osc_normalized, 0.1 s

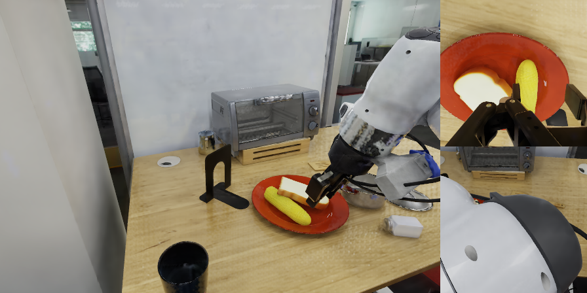R 458 89 112, 33 -7 -94, 22 98 0, 55. Camera 306 533 433, 66 -63 -41, -70 -72 -3

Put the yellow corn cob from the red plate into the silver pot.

[0.012, -0.014, -0.051, 0.000, 0.000, 0.000, -0.25]
